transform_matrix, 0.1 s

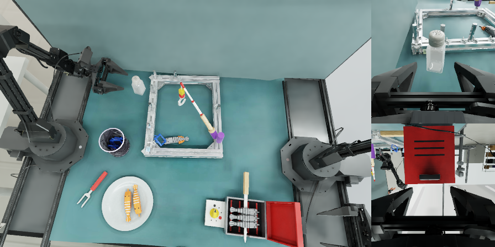R -212 -409 167, 3 96 -29, -100 4 1, 68. L 282 274 69, -4 -97 -24, -100 4 2, 66. Camera -175 -21 802, 36 2 -93, 7 -100 1
right matrix: -0.020 -0.999 0.031 -0.212 -0.288 0.035 0.957 -0.409 -0.957 0.010 -0.289 0.167; gripper: 0.068
left matrix: 0.009 -0.999 -0.041 0.282 -0.245 0.037 -0.969 0.274 0.969 0.019 -0.244 0.069; gripper: 0.066

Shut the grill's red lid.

right matrix: -0.007 -0.999 0.042 -0.209 -0.265 0.042 0.963 -0.399 -0.964 -0.005 -0.266 0.166
left matrix: 0.008 -0.999 -0.041 0.282 -0.245 0.038 -0.969 0.274 0.970 0.018 -0.244 0.069
